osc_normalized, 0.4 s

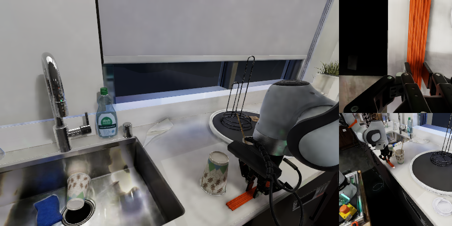R 394 143 18, 1 0 -100, 99 13 1, 22. Camera 134 551 446, 84 -36 -41, -37 -93 6

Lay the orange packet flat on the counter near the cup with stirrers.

[0.002, -0.001, -0.004, 0.003, 0.006, -0.005, 0.16]
